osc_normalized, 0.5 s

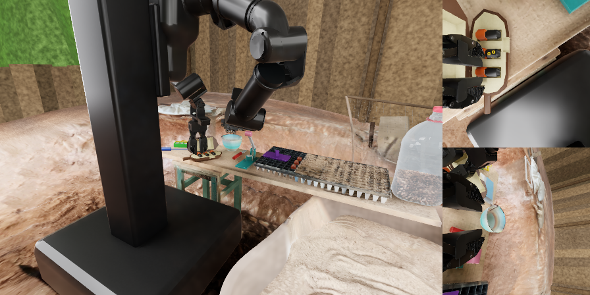R 243 -162 186, 84 42 -35, 38 -91 -16, 33. L 213 24 38, 0 0 -100, -82 58 0, 19. Camera -701 -649 447, 82 48 -32, 51 -86 0

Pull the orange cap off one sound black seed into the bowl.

[-0.053, 0.293, 0.044, 0.223, -0.351, 0.390, 0.23, 0.005, -0.010, 0.183, -0.033, 0.033, 0.002, 1.00]
